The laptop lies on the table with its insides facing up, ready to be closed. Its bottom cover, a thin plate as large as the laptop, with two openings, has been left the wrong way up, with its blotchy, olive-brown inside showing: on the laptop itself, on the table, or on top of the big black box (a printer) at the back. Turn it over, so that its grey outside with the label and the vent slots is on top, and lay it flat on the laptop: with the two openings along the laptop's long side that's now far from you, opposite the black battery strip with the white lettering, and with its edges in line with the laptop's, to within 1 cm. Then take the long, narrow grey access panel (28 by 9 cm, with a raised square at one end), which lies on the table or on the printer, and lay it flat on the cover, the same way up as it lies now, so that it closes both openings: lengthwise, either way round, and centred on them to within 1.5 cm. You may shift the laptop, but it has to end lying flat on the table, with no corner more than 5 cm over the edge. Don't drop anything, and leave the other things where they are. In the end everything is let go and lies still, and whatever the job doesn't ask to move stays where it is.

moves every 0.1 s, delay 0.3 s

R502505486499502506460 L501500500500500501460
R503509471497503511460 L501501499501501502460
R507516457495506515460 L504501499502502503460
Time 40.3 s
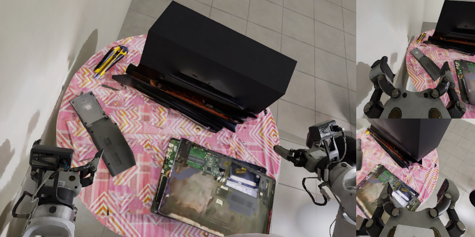C563 R629667317468557576592499539121e633655195 L484664299503527596600500497121e470635161

R508518451495507518460 L506503498502502505460
R509521446494507520460 L508504497503503507461
R510523445493507520470 L509505496504503508475
R510523445493508519486 L510507496505504509490
R509522445493508519500 L512507495505504510500
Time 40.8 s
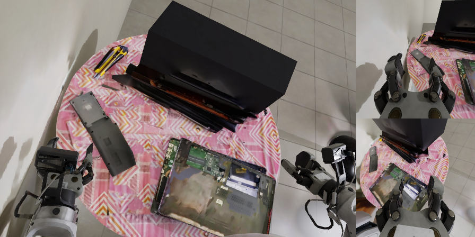C563 R630671301459552575591523534056e627649182 L486664299503524597600506495056e470635161

R509522445493508520500 L512507495506504512500
R509523445493507520500 L514506495506505512500
R508524446493507520500e504468478 L514508495506506513500
R506524446493507520500e508469482 L514506496507506513500
R504524446493506520500 L514507496507505513500
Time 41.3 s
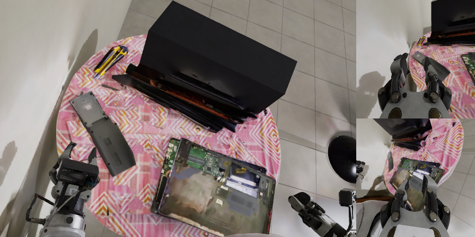C563 R634679275450543575579557520035e621635166 L491666298506515599596526490039e469634161

R504524446492506520500 L514506496507505513500
R502525447492506521500 L514506496506505512500
R501526447493506522500 L513506496506505511500
R497529450493506523500e502508504 L511505497505504510500
R495530456493507523500 L509505497505503509500
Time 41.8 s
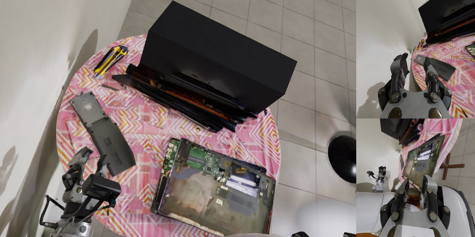C563 R638689251445531578555584505035e625623160 L498669296513505599586550487039e468635163

R484532472494508522500 L508503498504503507500
R476535485494507521500 L507504498503503506500
R473527505496504515500 L505502499502502504500
R475519518498502509500e501513508 L503502499501501502500
R486508515500501504500e502505504
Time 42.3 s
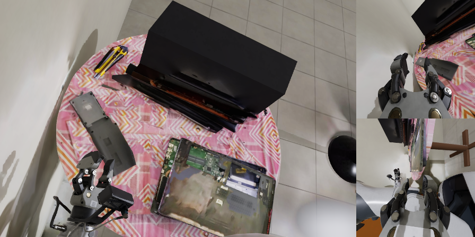C563 R635703230445519581518598489035e628626161 L503670294518500598576564486039e467636164

R493503504
hold
hold
hold
R494501510
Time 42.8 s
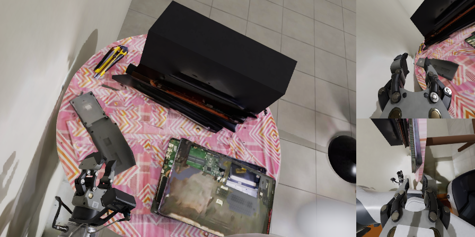C563 R627709234445515582506599486035e628631164 L504671294520499598574566486039e467637165

R488502519
R490499518
R492500514
R492501512
R492501513
R493501511
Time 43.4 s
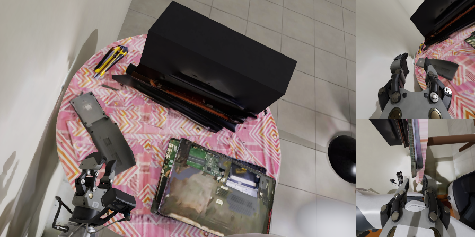C563 R623710239445516582507599485035e625632165 L504671294520499598574566486039e467637165

R495500508
R496500507
R496501506
R496500506
R496500506
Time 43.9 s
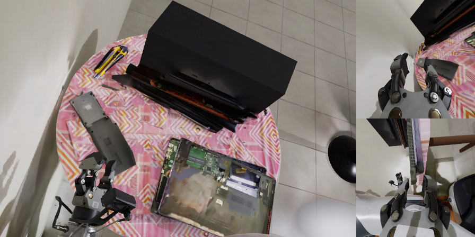C563 R620711243445516582507599485035e623634166 L504671294520499598573566486039e467637165

R496500506
R496500505
R498500503
hold
hold
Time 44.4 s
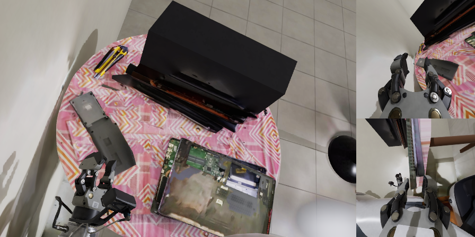C563 R619711246445516582507599485035e622635166 L504671294520499598573566486039e467637165

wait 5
R499499500500500500466
R499499499500500500466
R500499499501500500478
R500501498500500500495
R497486503499499500495 L502501499501500502500
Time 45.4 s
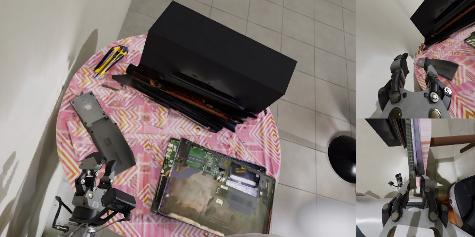C563 R618711246445516582506599486014e622635166 L504671294520499598573566486039e467637165

R494471508499499501495 L503502499501501503500
R486456518498497503495 L506504497501501505500
R481451524494495504496 L509505496502502507500
R475452531492492503497 L512508494503502509500
R472457534491492503497 L514509493504502510500
